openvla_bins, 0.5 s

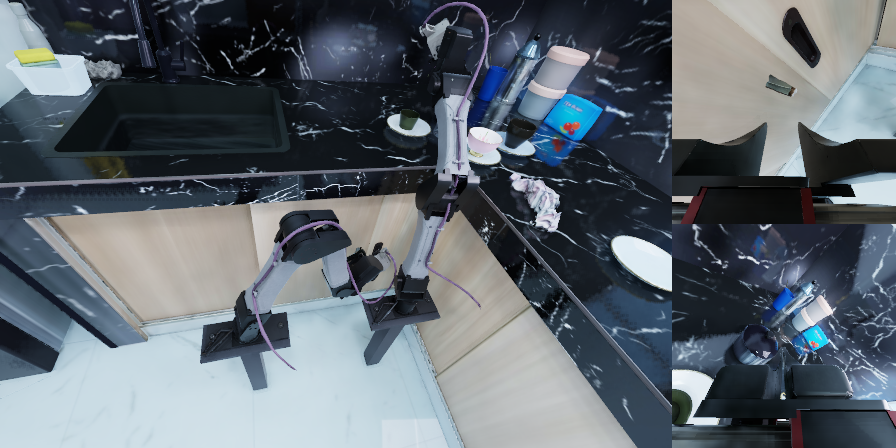R 361 -440 806, 47 -60 64, 71 -17 -68, 0. L 55 142 983, 20 -29 94, 54 83 14, 49. Camera 416, 11 -68 -72

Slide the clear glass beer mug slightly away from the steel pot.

163 136 123 155 63 150 0 128 128 128 128 128 128 146
